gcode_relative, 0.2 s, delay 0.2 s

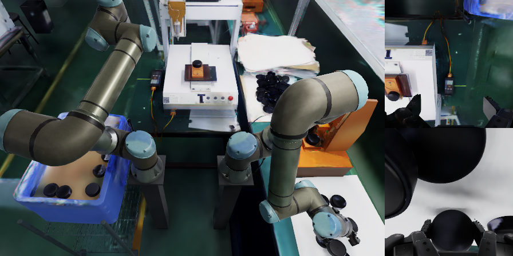R -261 -638 34, 21 -68 -70, 95 30 -1, 61. L 377 271 436, 47 1 -88, 0 100 2, 88. Camera -562 -6 998, 64 0 -76, 1 -100 1

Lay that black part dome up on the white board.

T1 G91 G1 X7.8 Y9.9 Z13.6 A6.5 B-2.8 C-2.1 S20.6
